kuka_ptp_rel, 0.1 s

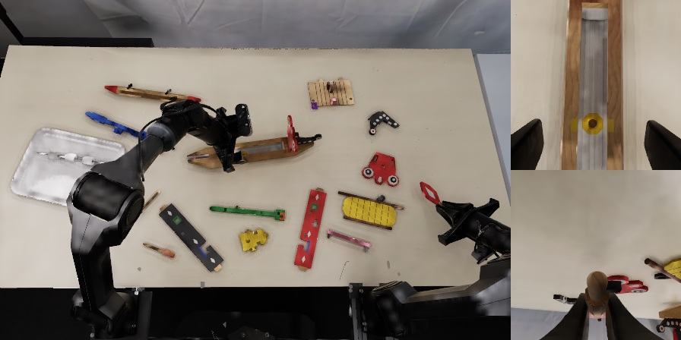R joints -70 108 -46 53 60 40, 226 -474 65, 61 36 -70, -53 85 -3, 11. L joints -24 122 -85 -36 47 80, 388 22 64, 7 -49 -87, -99 -15 1, 68. Camera 7 2 933, 34 -2 -94, 0 -100 2

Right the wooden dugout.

R: PTP_REL {A1 0.35, A2 0.82, A3 0.34, A4 0.98, A5 -0.77, A6 -0.69}
R: GRIP(0.0)
L: GRIP(68.8)
